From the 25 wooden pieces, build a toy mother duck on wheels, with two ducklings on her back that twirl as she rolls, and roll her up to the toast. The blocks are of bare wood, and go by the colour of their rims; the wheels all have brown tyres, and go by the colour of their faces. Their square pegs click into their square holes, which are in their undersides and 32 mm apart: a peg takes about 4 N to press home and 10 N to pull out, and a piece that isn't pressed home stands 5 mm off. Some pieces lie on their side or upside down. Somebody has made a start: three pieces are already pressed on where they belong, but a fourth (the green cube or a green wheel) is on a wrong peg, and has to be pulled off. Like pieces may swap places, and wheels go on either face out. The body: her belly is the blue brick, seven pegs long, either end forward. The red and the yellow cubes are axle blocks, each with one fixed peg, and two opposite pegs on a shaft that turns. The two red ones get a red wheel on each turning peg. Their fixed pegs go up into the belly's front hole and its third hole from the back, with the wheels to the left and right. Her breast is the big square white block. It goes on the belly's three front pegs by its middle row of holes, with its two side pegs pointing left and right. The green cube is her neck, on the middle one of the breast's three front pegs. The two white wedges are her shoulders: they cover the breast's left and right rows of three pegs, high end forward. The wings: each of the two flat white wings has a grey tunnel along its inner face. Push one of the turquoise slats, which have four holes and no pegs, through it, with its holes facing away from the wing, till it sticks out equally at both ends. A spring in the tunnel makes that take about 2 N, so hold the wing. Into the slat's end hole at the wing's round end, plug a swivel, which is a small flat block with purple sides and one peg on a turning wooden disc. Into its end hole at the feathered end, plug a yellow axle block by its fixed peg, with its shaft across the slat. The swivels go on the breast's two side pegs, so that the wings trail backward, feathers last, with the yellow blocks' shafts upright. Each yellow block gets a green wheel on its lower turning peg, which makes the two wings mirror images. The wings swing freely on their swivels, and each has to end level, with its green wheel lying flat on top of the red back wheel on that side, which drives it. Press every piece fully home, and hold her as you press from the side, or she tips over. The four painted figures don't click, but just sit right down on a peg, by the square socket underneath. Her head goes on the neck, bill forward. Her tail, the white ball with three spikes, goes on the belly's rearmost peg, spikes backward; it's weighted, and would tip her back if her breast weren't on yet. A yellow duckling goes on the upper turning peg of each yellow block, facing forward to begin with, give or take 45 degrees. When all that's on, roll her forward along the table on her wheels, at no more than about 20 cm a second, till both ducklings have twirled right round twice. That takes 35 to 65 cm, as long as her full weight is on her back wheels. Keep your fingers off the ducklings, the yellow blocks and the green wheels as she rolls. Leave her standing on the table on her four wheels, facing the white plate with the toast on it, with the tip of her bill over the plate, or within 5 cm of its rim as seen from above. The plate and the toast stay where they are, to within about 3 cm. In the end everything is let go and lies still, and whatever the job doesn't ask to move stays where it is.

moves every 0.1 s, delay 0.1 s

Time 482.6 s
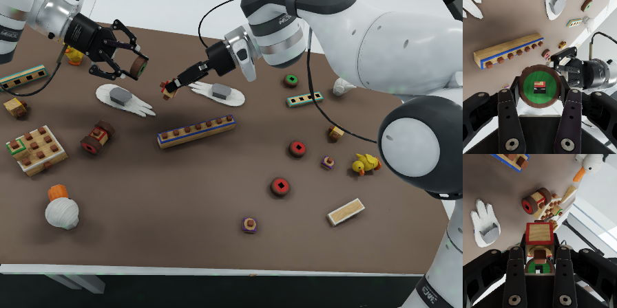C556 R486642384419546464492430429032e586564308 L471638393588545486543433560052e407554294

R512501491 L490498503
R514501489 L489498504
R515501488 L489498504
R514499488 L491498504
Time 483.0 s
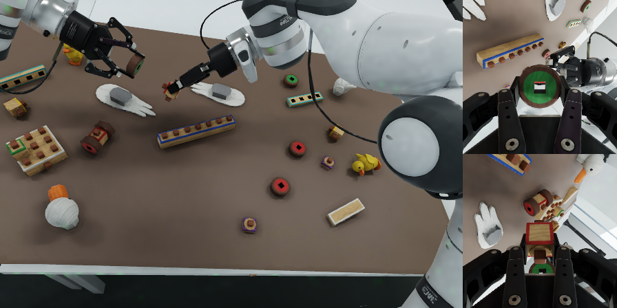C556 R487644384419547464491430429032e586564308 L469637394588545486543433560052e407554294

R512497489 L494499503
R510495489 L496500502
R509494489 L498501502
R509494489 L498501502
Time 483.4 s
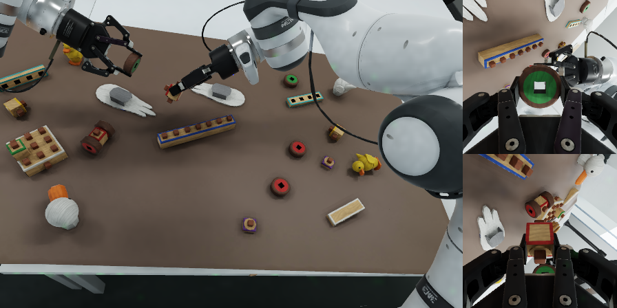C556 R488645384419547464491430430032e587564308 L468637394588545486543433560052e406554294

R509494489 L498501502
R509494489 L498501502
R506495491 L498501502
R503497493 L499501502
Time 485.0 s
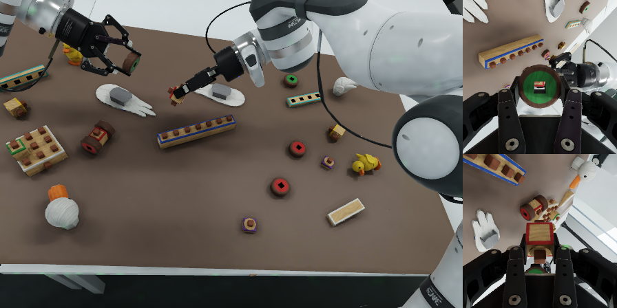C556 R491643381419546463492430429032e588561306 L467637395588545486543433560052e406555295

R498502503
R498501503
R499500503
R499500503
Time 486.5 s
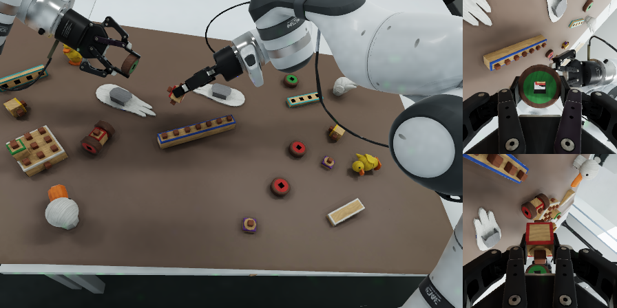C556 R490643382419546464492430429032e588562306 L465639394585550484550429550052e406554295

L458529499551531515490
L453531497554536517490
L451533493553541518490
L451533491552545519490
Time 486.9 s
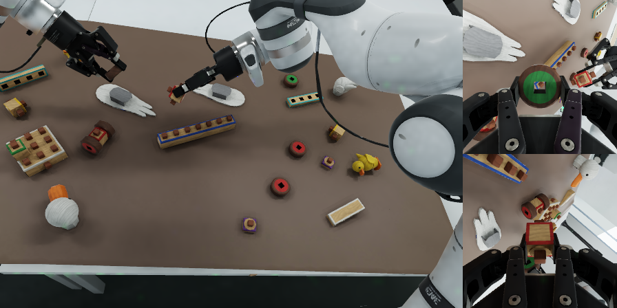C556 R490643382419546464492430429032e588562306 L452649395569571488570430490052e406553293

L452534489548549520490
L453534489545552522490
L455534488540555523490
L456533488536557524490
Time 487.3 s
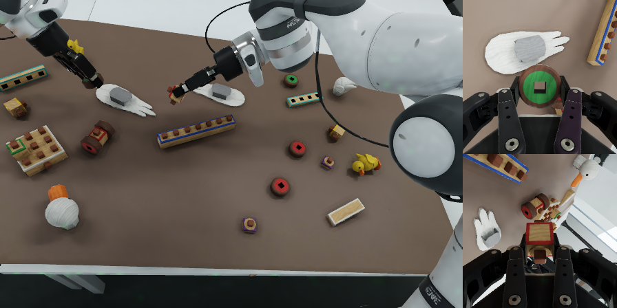C556 R490643382419546464492430429032e588562306 L436660394546589495560465428052e406551289

L463528489529551521490
L470523490523544518490
L481517490516530512490
L489513491510519507490
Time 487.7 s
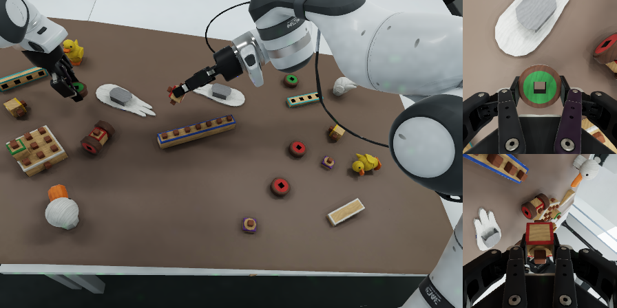C556 R490643382419546464492430429032e588562306 L426669393526596502524495403052e406549287

L495514492506510504490
L498516493504506502490
L499516494503504501490
L500516496502503501490
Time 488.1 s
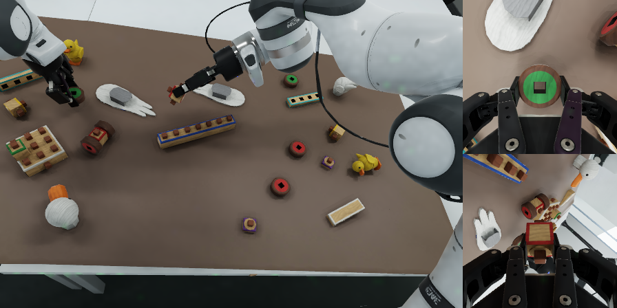C556 R490643382419546464492430429032e588562306 L424672391524597503518499402052e406549286

L500513498502503501490
L500510499502503501490
L500508499502502500490
L500506499502502500490
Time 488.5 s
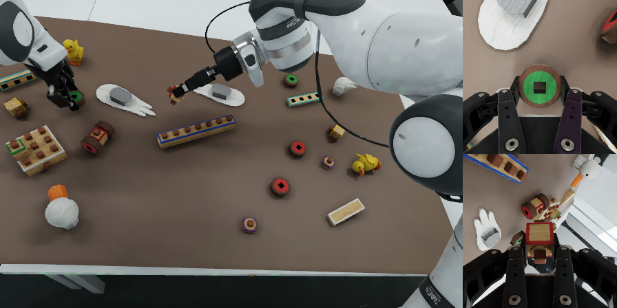C556 R490643382419546464492430429032e588562306 L424674391524597503517499402052e407550287

L500506499502502500490
L500506500502502500490
L500505499
L501504499
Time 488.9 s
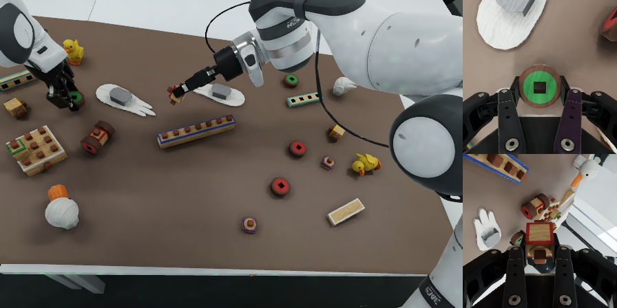C556 R490643382419546464492430429032e588562306 L424675391523597504516500401052e407550287

L501502500
hold
hold
hold
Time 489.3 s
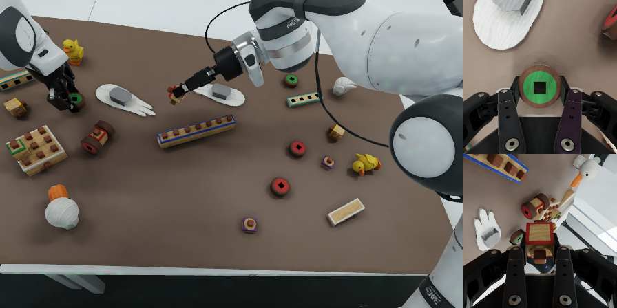C556 R490643382419546464492430429032e588562306 L424676391523597504515501401052e407550287

hold
hold
hold
hold
hold
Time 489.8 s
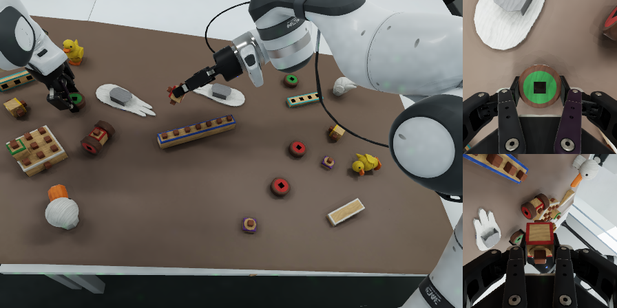C556 R490643382419546463493430429032e588562306 L424676391524597504515501401052e407550287

hold
L501502501500502500490
L500505501500503500490
L500507501500503500490
L500509502500504500490
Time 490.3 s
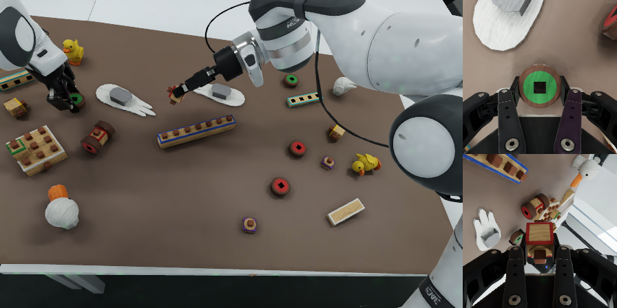C556 R490643382419546463492430429032e588562306 L424676390524597504513501401052e407550288

L500510503500504500490
L500509503500504500490
L500506504
L501502505
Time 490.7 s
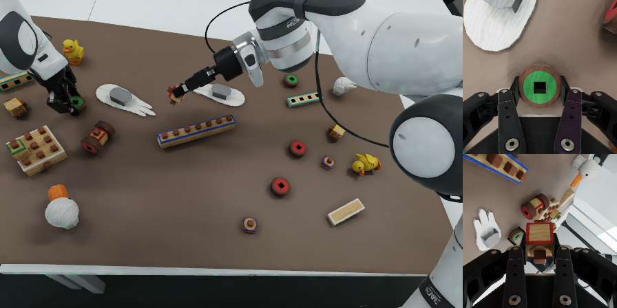C556 R490643382419546463492430429032e588562306 L424679390524597503509500400052e407551289

L501500505
L501500504
L501500504
L501500503
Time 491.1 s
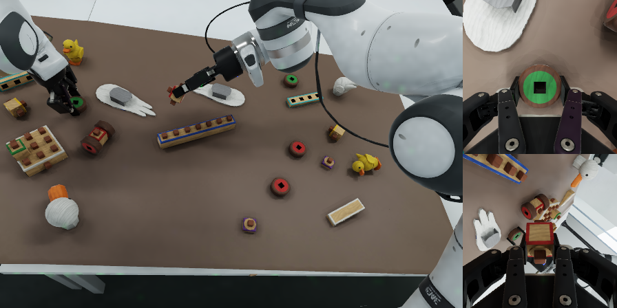C556 R490643382419546463492430429032e588562306 L424679391524597503509501400052e407551289

L501501502
L501500501
hold
hold
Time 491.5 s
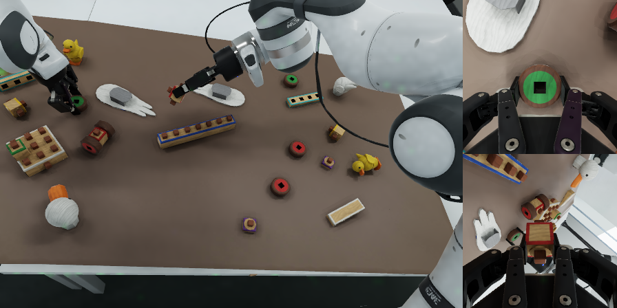C556 R490643382419546463492430429032e588562306 L425679391524597503509501400052e407551290

hold
hold
hold
hold
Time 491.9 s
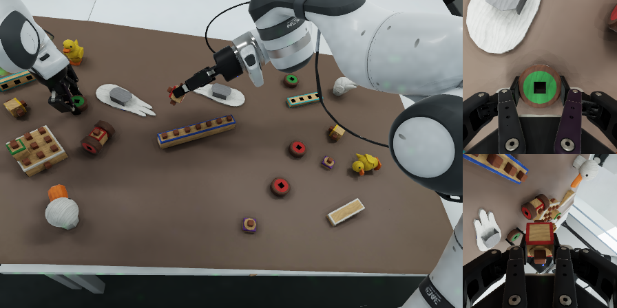C556 R490643382419546463492430429032e588562306 L425679392524597503509501400052e407551290

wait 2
L500500499
L501499501
L501499501500500500516
L500499501500500500516
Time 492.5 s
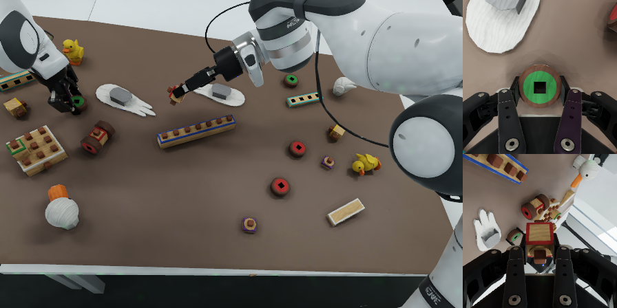C556 R490643382419546463492430429032e588562306 L425679391524597503509501400052e407551290

L500500501500500500516
L500500501500500500512
hold
hold
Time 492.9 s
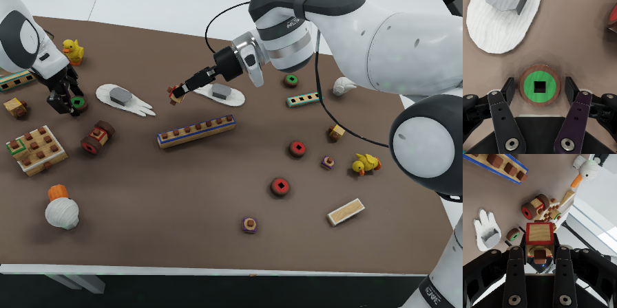C556 R490643382419546463492430429032e588561306 L425679392524597503509501400068e407551290

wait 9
R507501495506495499490 L499497500
R513503491512491498490 L498494499
R529506481525480497490 L496486499
R542509472536471496490 L495478498
R553511464542461495490 L494469497
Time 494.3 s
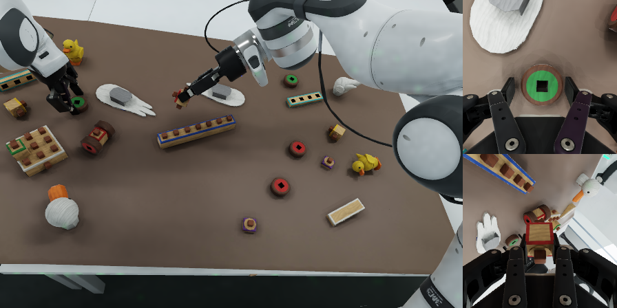C556 R497646378428557461503445416032e589558303 L424678393525597503509500400068e407551289

R559511459545456495490 L492462496
R561511457543451495490 L492464494
R562512457541447495490 L492469493
R561514458537444495490 L492480492500500503500
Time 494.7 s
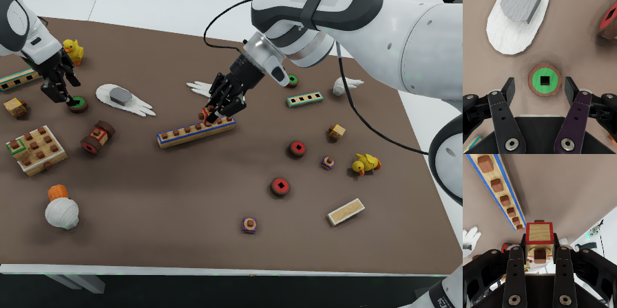C556 R516649367453579460545482413032e592550292 L424668393527596503508501400068e406549287

R560515459534441494490 L492489492500499504500
R560516460528439494490 L492495493500499504500
R560515460524437493490 L492497493500499504500
R559514460518435492490 L492497493500499504500
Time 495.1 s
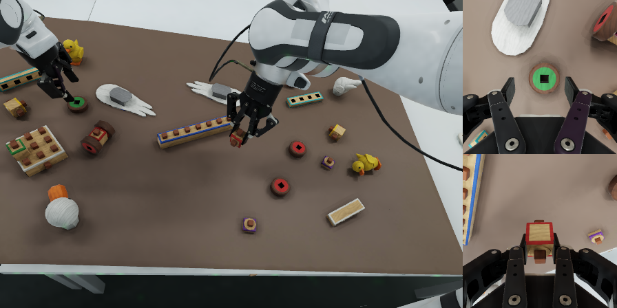C556 R536654355485593465588497453032e595544280 L424666393527596503508501400068e405548285

R558514461514434491490 L492497493500499504500
R557513461508433490490 L494497493500499503500
R556513462504434489490 L497497493
R546511468501443491490 L499498494
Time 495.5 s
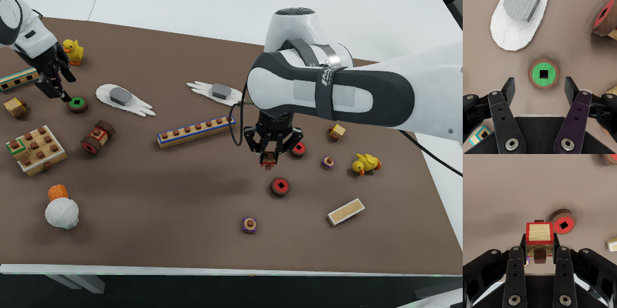C556 R556658344519595475597485518032e597540269 L422666392525597503509501400068e405548284

R537509474500453493490 L501499496
R521508484500469496490
R510508492500481499490
R501512499501489501490 L501501502
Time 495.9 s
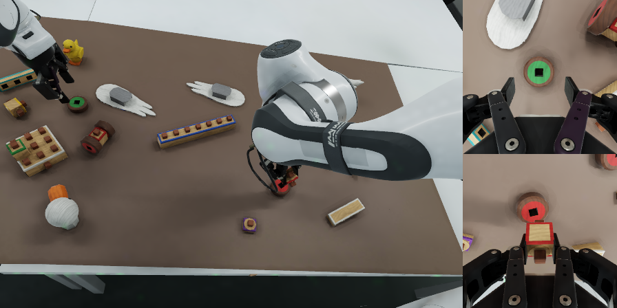C556 R567660337535592483583478551032e599539261 L422665391524597503509501400068e405547282

R497517503501493502490 L500501503
R495517504501494502490 L499501503
R495517504500495502490 L499501503
R494513505500496502490 L500501503
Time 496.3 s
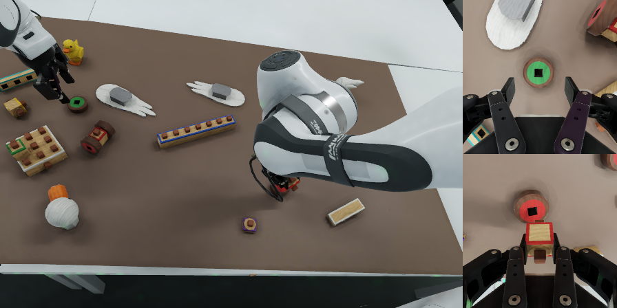C556 R568663336535592485581478554032e600538261 L422665391524597503509501400068e405547282

R493511505500496502490 L500501503
R492509506500496502490 L500502502
R492508507500496502490 L500502502
R493508507500496502490 L500502502
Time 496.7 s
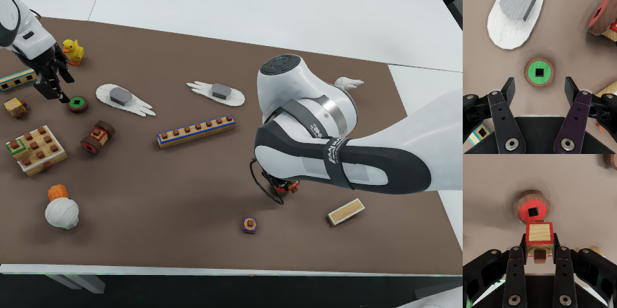C556 R568664336535592485581478554032e600538261 L422665391524597504509501400068e405547282

R493508507500496502490 L500502501
R494507505500497501490 L500502501
R496505504 L500502501
R498502503 L500502501
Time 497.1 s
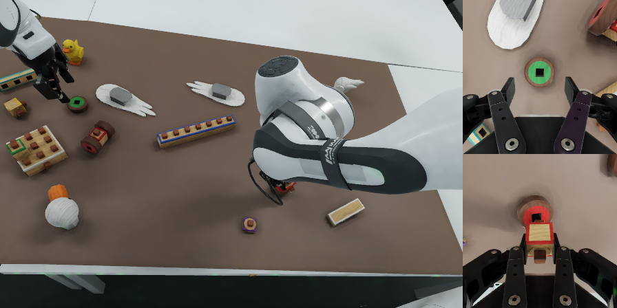C556 R566666337534593486580479556032e599539262 L422665391524597504509501400068e405547282

R500500503 L501501501
R501498503
R500497503
R500498502
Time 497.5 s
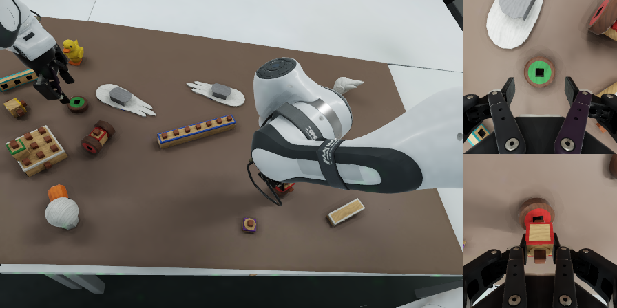C556 R566666337534593486580479557032e599539263 L422666391524597503509501400068e406547283

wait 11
R500501499
R499503499499500500490
R499505499
R499506500
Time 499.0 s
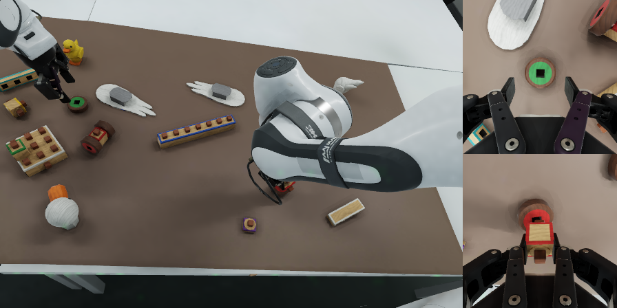C556 R566667337534593486580479557032e598539263 L422666391524597504509502400068e406547283

R499507500
R499507501
R498506501
R498505502
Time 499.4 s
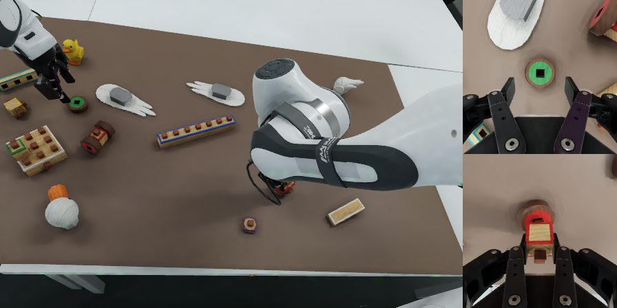C556 R566668337535593485580479557032e598539264 L422666391524597504509502400068e406547283

R498505502
R498505502
R498505502
R498505501
R498505501
R499505502
R499505502
R497505501497500501490
R496504500494500501490
R496504500490500502490
R496504500488501502490
R497504500486502504490
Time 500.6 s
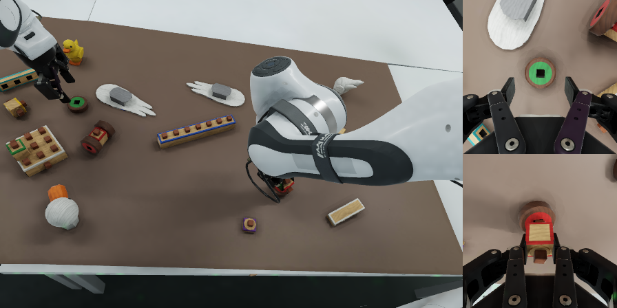C556 R566668338536592482578481559032e597540267 L422666391524597504509502400068e406547283

R497505500485502504490
R497505500485502505490
R497506500485503505490
R498506499485503505490
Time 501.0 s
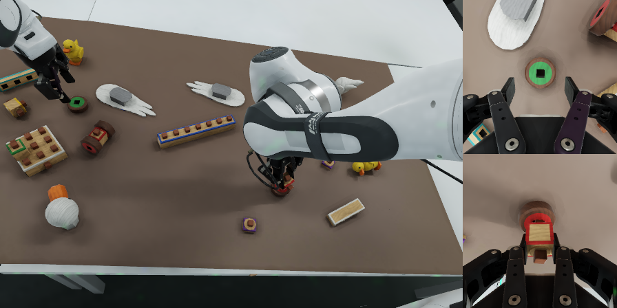C556 R566667339535589471578489561032e595541273 L422666391524597504509501400068e406547283

R498506499485503505490
R497507498488502504490
R496507495491502503490
R496507494494502503490
